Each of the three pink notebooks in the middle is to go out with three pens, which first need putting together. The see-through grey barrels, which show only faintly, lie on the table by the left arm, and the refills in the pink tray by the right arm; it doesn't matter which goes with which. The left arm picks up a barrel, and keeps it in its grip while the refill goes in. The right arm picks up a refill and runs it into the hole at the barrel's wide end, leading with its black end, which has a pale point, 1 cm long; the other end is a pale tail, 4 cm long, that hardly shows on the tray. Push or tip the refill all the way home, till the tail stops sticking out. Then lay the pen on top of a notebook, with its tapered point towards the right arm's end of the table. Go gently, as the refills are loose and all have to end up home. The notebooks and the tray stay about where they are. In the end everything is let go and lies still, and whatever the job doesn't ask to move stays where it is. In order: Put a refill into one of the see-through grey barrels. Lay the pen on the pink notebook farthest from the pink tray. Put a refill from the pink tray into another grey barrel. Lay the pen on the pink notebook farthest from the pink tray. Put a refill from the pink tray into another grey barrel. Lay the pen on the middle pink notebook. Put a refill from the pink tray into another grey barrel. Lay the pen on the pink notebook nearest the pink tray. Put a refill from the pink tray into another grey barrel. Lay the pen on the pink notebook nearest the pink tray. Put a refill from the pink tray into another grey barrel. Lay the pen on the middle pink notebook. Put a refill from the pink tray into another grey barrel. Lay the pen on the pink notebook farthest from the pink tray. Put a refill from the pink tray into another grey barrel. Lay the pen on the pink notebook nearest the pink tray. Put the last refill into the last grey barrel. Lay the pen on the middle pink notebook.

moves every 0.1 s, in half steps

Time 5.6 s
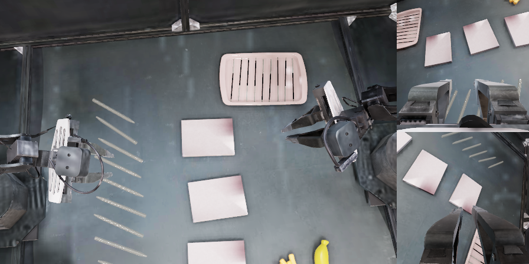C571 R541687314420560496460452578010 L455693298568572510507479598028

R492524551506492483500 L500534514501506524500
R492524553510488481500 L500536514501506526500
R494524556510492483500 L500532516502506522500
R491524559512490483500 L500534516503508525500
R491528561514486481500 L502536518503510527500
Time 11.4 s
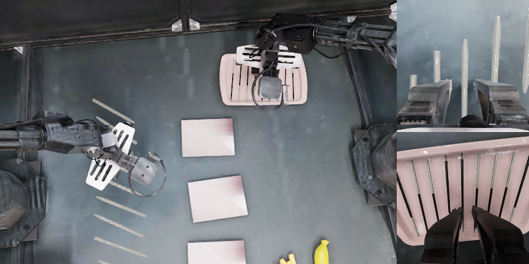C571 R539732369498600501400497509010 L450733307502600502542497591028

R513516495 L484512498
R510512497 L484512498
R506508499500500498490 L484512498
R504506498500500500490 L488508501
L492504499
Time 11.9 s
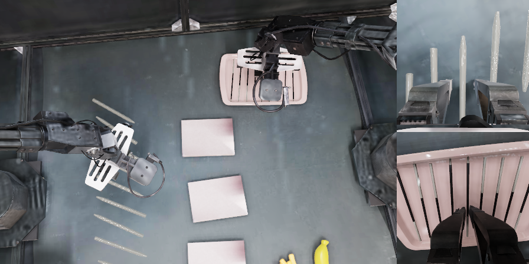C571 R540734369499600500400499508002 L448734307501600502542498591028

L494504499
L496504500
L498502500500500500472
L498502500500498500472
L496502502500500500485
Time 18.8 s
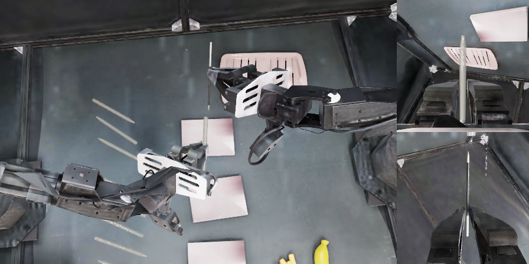C571 R503658335424544547436444448002 L502686306554560559584464459007

R495498493 L505488494
R495498493 L504490496
R495498493 L502492496
R495498493 L502492496
R495498491 L500496496
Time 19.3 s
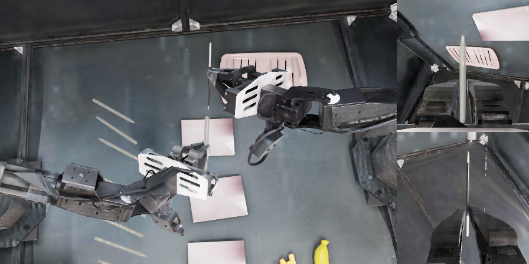C571 R503659334423544547436444448002 L502685306555559559583463459007

R496498496
R496498496
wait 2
R500496500
R500496500
R500496500
R500496500
R500496500
R500496500
R500496500
R500494500
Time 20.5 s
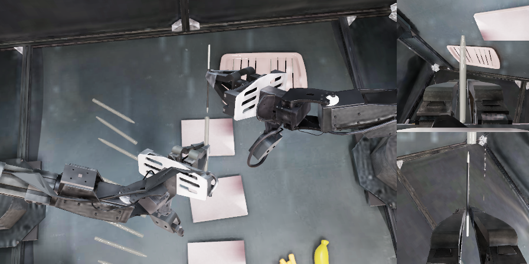C571 R503659334423544547436444447002 L502684306556559558583462459007

R500496498
R500496496
R500496496
R501502494
R499506492
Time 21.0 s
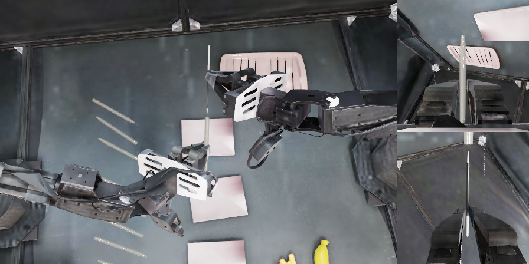C571 R503658333423543547436444447002 L502684306556559558583462459007

R501508492
R501512494
R502512496
R502514498
R502514500
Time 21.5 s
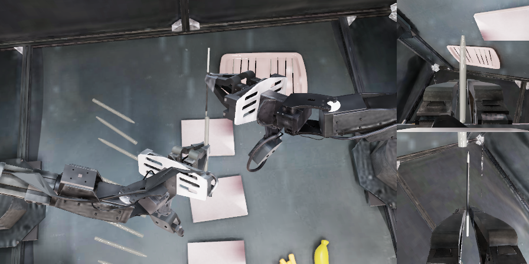C571 R502658331422542547437443447002 L502684306556559558583462459007

R502514502
R502514502
R502514502
R502512502
R502510500
R502506500
hold
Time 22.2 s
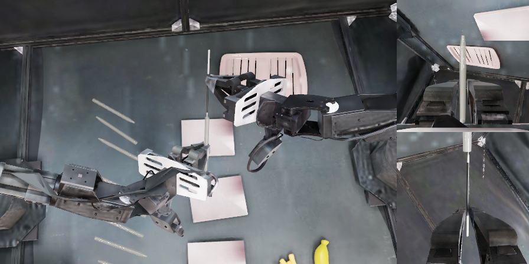C571 R503659331423543547436444447002 L502684306556559558583462459007

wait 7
R500500500
R500502500
R500504498
R500506496
R498506496
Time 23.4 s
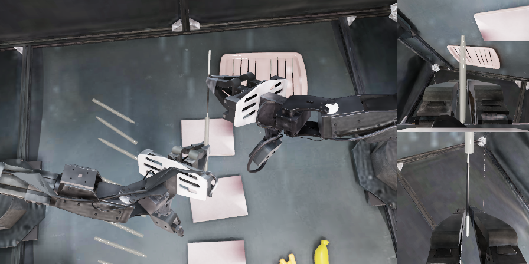C571 R503660331423543547436444447002 L502684306556559558583462459007

R499506492
R499506492
R497506492
R499508494
R499508494
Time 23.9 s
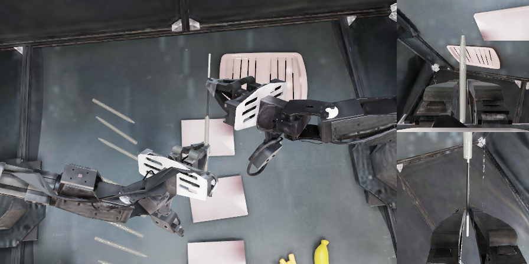C571 R503661330423543547436443447002 L502684306556559558583462459007

R498508496
R496508496
R498508498
R498504498
R498504498
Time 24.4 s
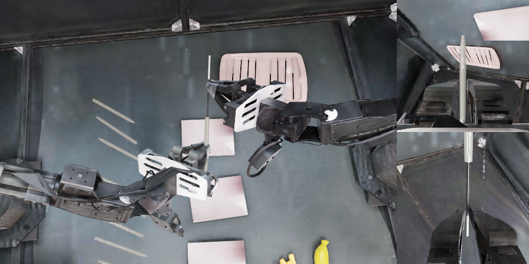C571 R503661330423543547436444447002 L502684306556559558583462459007

R498502498
hold
hold
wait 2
R500504498
R501506494
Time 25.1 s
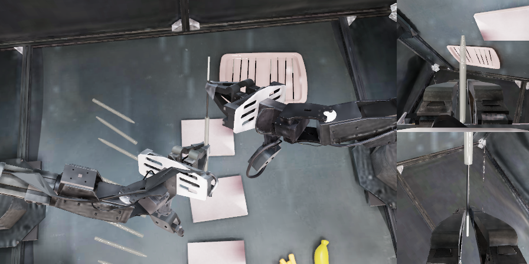C571 R502662329423543547436444447002 L502684306556559558583462459007

R500514486
R500522480
R499526476
R499528474
R501526476
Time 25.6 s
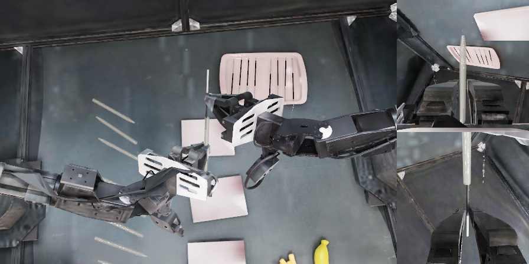C571 R502666325423543547436443448002 L502684306556559558583462459007

R501526476
R502520482
R501514488
R501508494500500500514
R500504498500500500508
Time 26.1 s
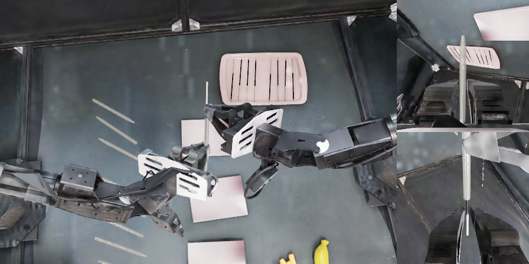C571 R502669321423543547437443447008 L502684306556559558583462459007

R502502502
hold
hold
hold
hold
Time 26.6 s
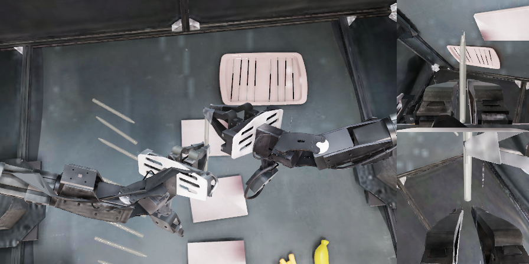C571 R502670321423543547436444447009 L502684306556559558583462459007

R506496497
R511492493
R519486490
R521484488
R521484488
R519486490
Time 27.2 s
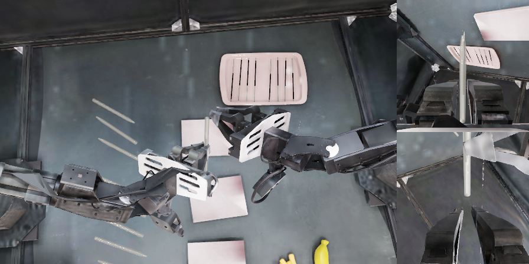C571 R505668319423544547436443448009 L502684306556559558583462459007

R517488492
R515488492
R515488492
R515490494
R509492495
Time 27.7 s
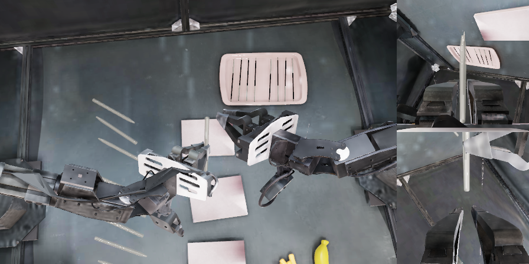C571 R508667318423544547436443448009 L502684306556559558583462459007

R506494499
R502496498
R502496500
R502496500
R502496500
hold
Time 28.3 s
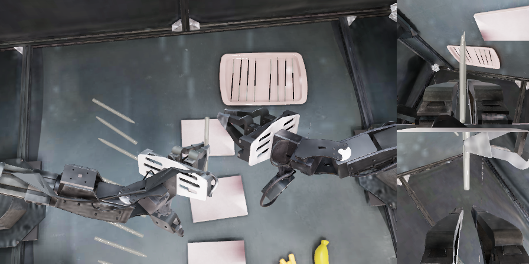C571 R508666317423543547436443448009 L502684306556559558583462459007

hold
hold
R508500505496500496500 L500500500494498499494
R513500511491502491500 L500502500488494501494
R530500536480506484500 L501500494478488502494
R542498555470510479500 L501498492468480500494
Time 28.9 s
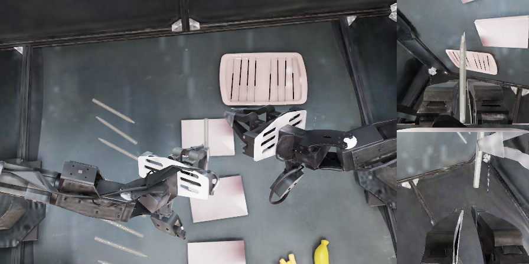C571 R513668320428553544431447451009 L502684304553564555585458467007

R549492566468512480500 L501506488468478500494
R551494564470512483500 L504512484470480503494
R551498562472512483500 L506516483473482503494
R532496540481508490500 L505512491482488502494
R530504542483510492500 L505516489484488502494
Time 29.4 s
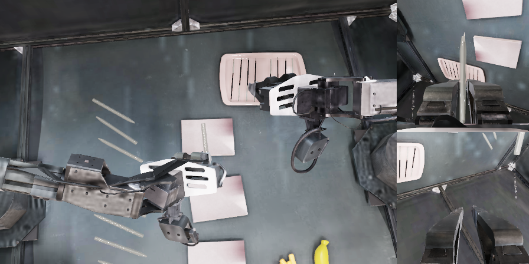C571 R524669332439570537421450464009 L502685301546574548588454486007

R535514544481508488500 L504520482479484504494
R546520559479510486500 L507522477477482504494
R535514548483510488500 L506518481482486502494
R534524542485510490500 L506520479482486502494
R536534542483508488500 L505524474479484504494
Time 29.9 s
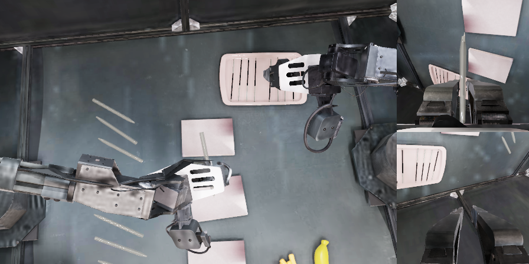C571 R533673341448580531415455472009 L503689297540581542589455502007

R544544553482510484500 L505528470477482506494
R534538542485510488500 L507520477483486504494
R532546538485510488500 L506524479483486504494
R532556536485508486500 L507526475481484504494
R541564547484510482500 L507530471479480506494
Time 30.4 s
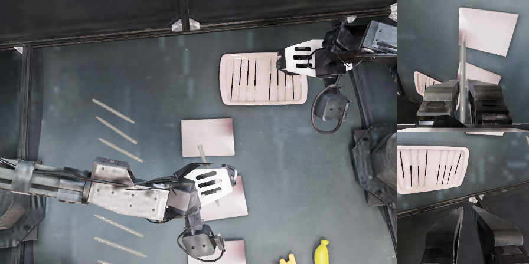C571 R541682350457587526410462480009 L504693292533588535589459519007

R532552536487508487500 L507520477483486504494
R530552536485508486500 L505522474483486504494
R534556538485508486500 L505524472483482504494
R543564547484510484500 L505528470481478506494
R534550536487510487500 L505520476485484504494
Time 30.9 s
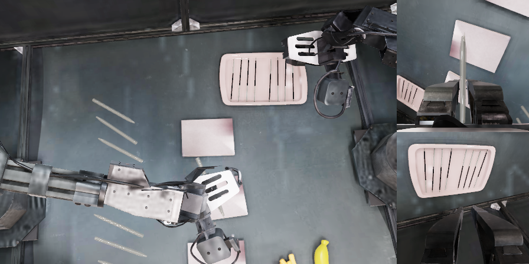C571 R549692359468592520406470487009 L504698288525593528587465536007

R531554532485510486500 L505522472485486506494
R531562532484508484500 L507524471483484506494
R538574538482510480500 L506528466481480508494
R531556530488510485500 L505520472485486506494
R526560523486510484500 L505520472485484506494
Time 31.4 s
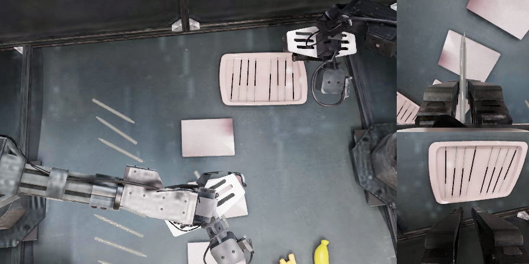C571 R555704365479597513402480495009 L505702283518596521583474550007

R524570521484510480500 L505522470483482506494
R525580525482512478500 L506526466481478508494
R518554520488510485500 L507518477485486506494
R510554515490510485500 L505522470485482508494
R505566511488510483500 L506530464481474512494
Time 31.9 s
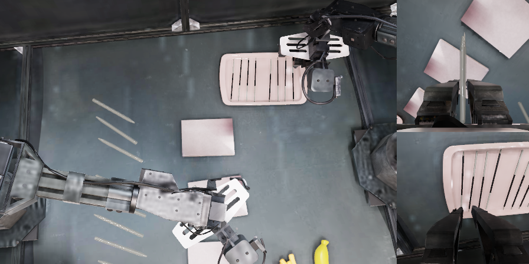C571 R560718368494600503400494502009 L506707276510599512575485564007

R503552508492508485500 L505524470483478510494
R499542506495506491500 L506526468485476510494
R495536506 L508530463485468510494
R496526504 L509538455487460509494
R498516500 L509538453492458503494
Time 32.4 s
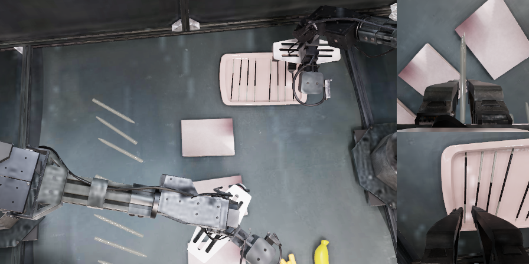C571 R560726369499600501400499504009 L507714270501600503556497583007

R502510498 L510536447494458501494
R502506496 L510536445496460500494
R502506496 L509532453498460498494
R502506496 L509528459498458498494
R502506496 L508524469498458498494
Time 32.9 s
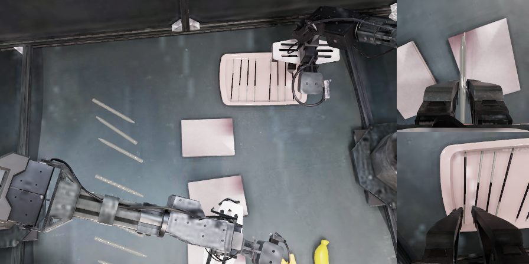C571 R560727369499600501400499505009 L508722261500600502524498597007

R502504496 L507520477498458500494
R502504496 L506520483498460498494
L505520489498462498494
L501522490498476500494
L497524492500490502494
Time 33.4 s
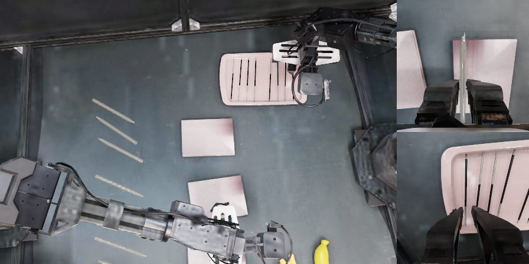C571 R560727369499600500400499505009 L509726259500600501496499600007

L497522492500496502494
L495520493
L495520493
L492524495
L492520495
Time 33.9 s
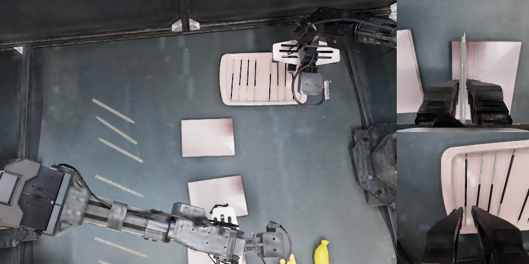C571 R560727369499600500400499505009 L510729259501600501494499600007

L492514495
L492510495
L492510495
L494508495
L492508495
L494506495
